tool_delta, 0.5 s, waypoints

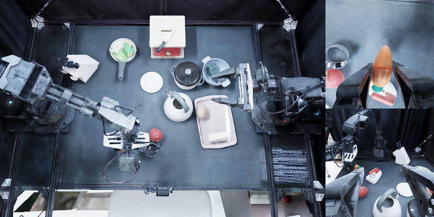R 165 762 286, -100 1 1, 1 -2 100, 64. L -136 944 123, -17 96 -20, -98 -18 -4, 33. Camera 1058, 0 96 28, 100 0 0

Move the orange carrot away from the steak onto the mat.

R500500500500500500500 L527538582503499518467
